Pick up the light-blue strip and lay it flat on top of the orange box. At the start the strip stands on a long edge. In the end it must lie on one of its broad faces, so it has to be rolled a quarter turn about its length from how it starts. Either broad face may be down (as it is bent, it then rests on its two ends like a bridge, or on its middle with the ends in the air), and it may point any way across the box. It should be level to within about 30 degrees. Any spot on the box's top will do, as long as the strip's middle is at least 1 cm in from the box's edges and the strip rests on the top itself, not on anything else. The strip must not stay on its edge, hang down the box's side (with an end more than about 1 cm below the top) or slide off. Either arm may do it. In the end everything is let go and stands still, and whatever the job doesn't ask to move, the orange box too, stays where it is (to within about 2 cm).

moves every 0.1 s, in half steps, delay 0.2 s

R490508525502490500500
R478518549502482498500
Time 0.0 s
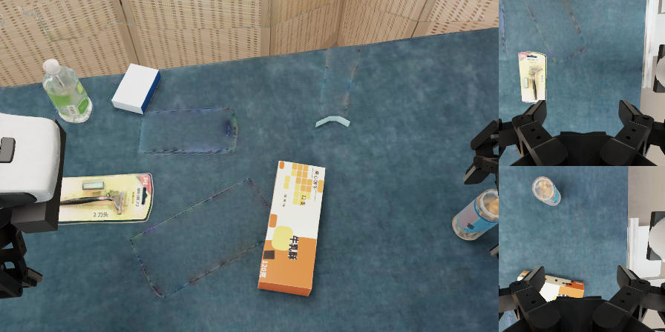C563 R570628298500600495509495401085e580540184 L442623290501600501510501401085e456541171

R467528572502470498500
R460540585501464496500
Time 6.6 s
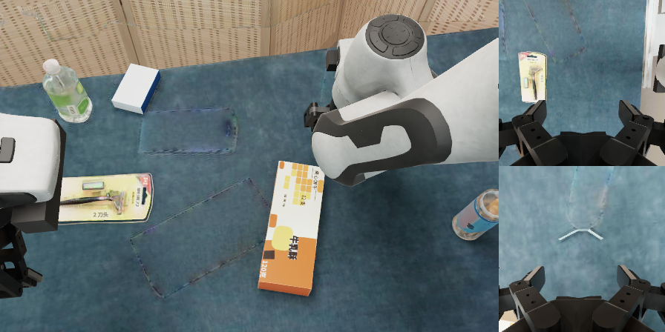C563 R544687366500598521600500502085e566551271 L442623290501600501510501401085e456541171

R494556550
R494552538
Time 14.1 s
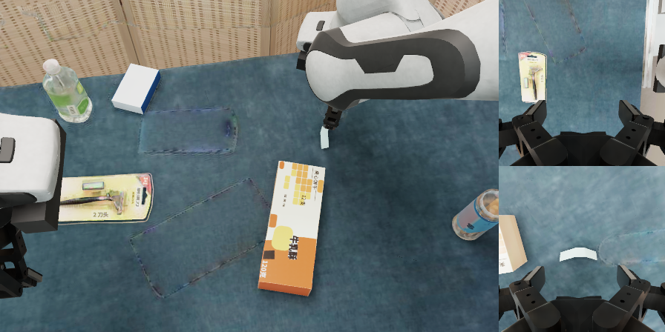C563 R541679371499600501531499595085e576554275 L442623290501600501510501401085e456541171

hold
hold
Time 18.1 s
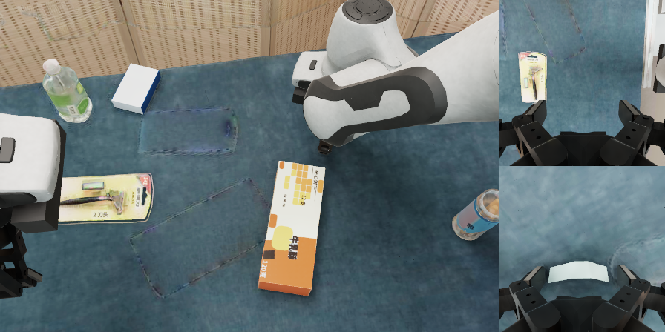C563 R541701370500600500531500595085e575565285 L442623290501600501510501401085e456541171

R501500496
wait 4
R500496498500500500460
R500496498500500500460
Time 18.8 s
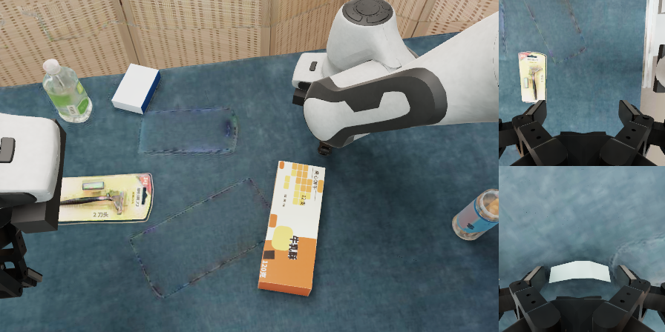C563 R542701370500600500531500595085e575565285 L442623290501600501510501401085e456541171

R500496498500500500460
R500498498500500500460
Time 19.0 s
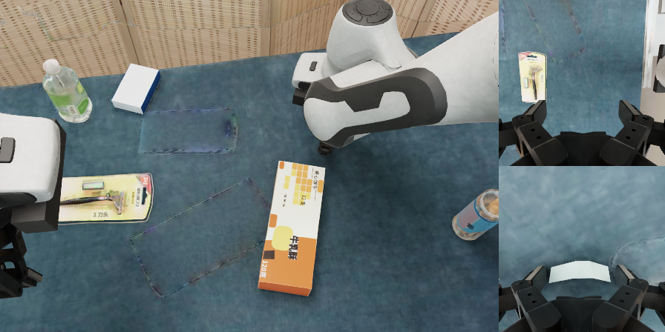C563 R542701370500600500531500595077e575565285 L442623290501600501510501401085e456541171

R501498496500500500460
R501500496500500500460
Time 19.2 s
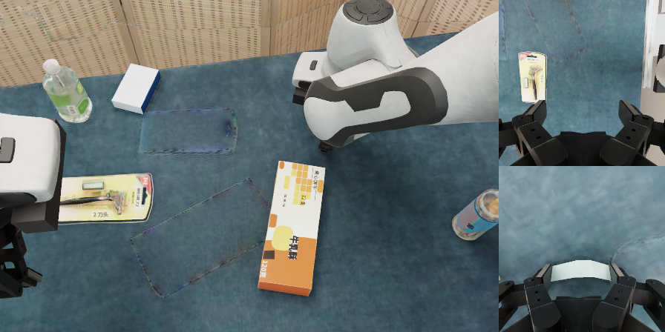C563 R541700370500600500531500595064e575564285 L442623290501600501510501401085e456541171

R501500496500500500460
R501500496500500500460
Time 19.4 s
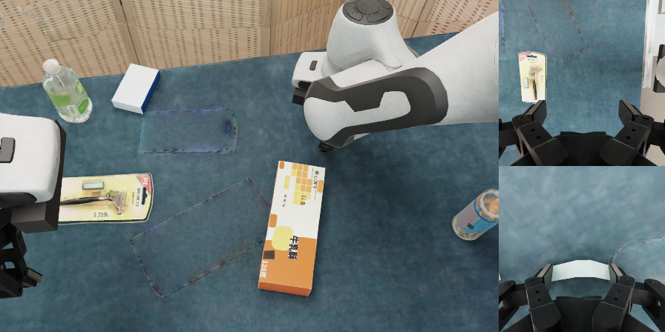C563 R541700370500600500531500595063e575564285 L442623290501600501510501401085e456541171

hold
hold
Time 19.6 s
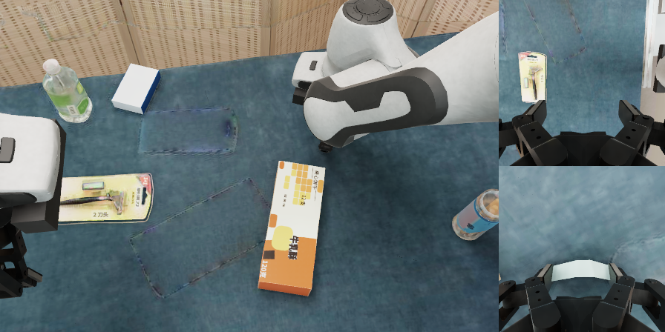C563 R541700370500600500531500595063e575564285 L442623290501600501510501401085e456541171

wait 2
R501484496
R501468496
R499434494
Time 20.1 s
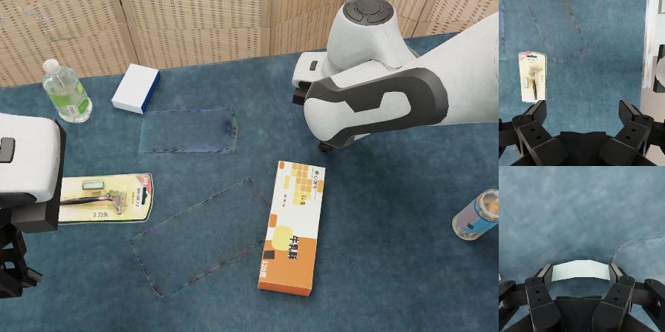C563 R541700370500600501531499595063e575564285 L442623290501600501510501401085e456541171

R497402491
R498412488
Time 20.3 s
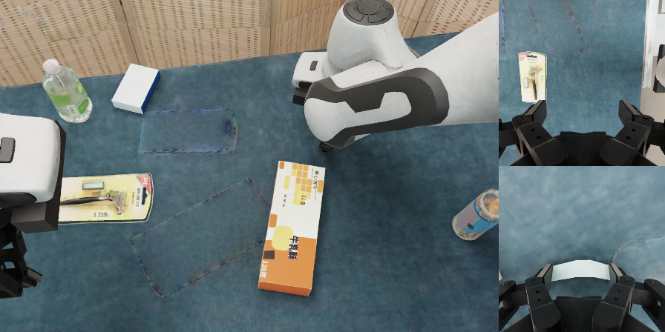C563 R542699370500600501531499595063e575563284 L442623290501600501510501401085e456541171

R500434484
R502464484494498499490
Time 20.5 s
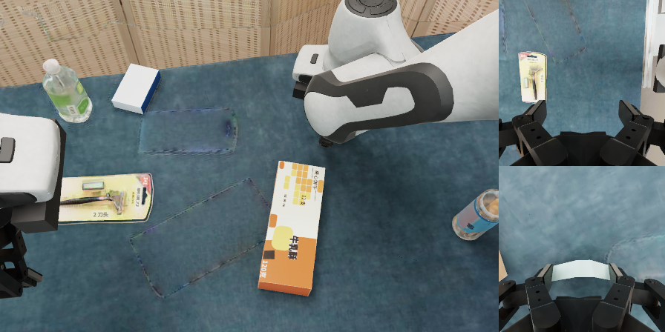C563 R541694370500600502532498595063e575561282 L442623290501600501510501401085e456541171

R504486484492498501490
R502494488492498501490
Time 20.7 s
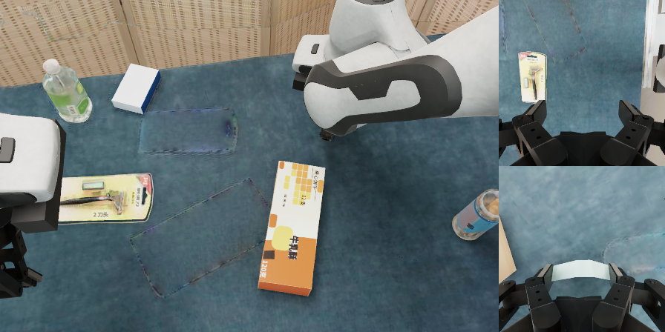C563 R541689370500600503532497595063e575558279 L442623290501600501510501401085e456541171

R502494490494498501490
R501492494494498501490
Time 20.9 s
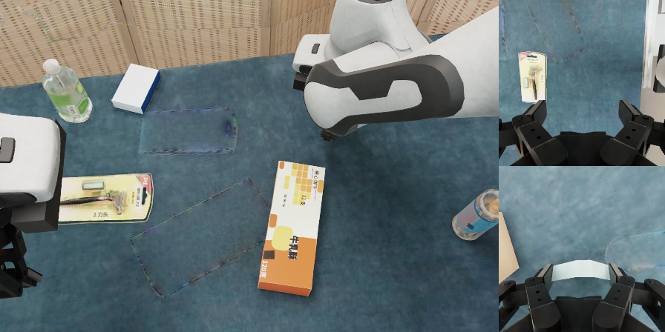C563 R541689369501600503532497595063e575557279 L442623290501600501510501401085e456541171

R499490496494498501490
R499490496494498501490
